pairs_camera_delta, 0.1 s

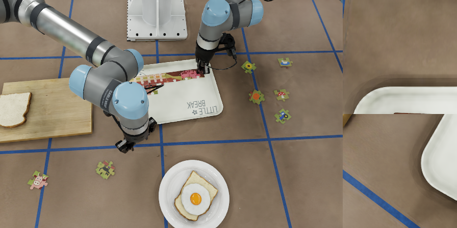R -111 95 793, -7 40 91, 75 -58 31, 56. L 116 -177 978, -5 41 91, 19 90 -39, 0. Camera 828, 5 -41 -91

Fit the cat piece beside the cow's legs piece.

R: position x=-46 y=+84 z=-33 rotation rx=+0.4 ry=-4.9 rz=-12.4 grip=+1 | L: position x=+2 y=+0 z=+1 rotation rx=+0.1 ry=+0.2 rz=-0.1
